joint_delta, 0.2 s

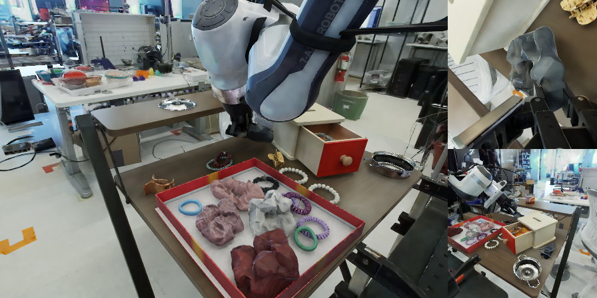R joints 36 58 -34 -95 -30 156 21, 727 -2 83, 33 -57 -75, -31 69 -65, 23. Camera 278 428 336, 69 -55 -46, -61 -79 4

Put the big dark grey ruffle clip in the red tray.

R512493490491496489503477
